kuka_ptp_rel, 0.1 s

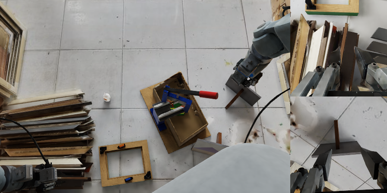R joints 52 30 -147 90 18 4 -26, 318 -514 195, 1 -3 -100, 97 23 0, 50. L joints 34 -38 28 -77 3 -11 65, 343 227 120, -17 -47 -86, -94 33 0, 23. Camera 105 27 1190, 32 -18 -93, -50 -87 0

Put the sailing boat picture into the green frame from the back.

R: PTP_REL {A1 -1.38, A2 0.06, A3 0.40, A4 -0.83, A5 -0.31, A6 0.22, A7 0.73}
R: GRIP(49.9)
L: GRIP(22.1)
